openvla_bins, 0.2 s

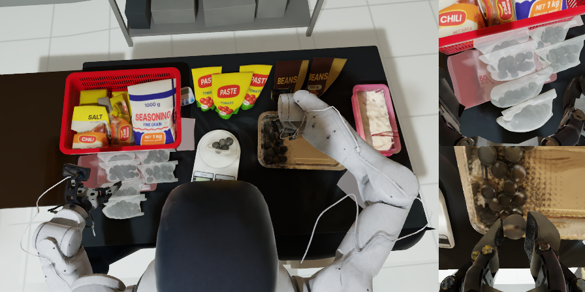R 223 -45 1209, 3 24 97, 100 -5 -2, 25. L -370 100 1100, 19 -58 79, 98 17 -11, 120. Camera 1262, -2 -32 -95

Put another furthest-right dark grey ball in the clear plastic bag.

90 131 128 127 127 127 47 128 128 128 128 128 128 255
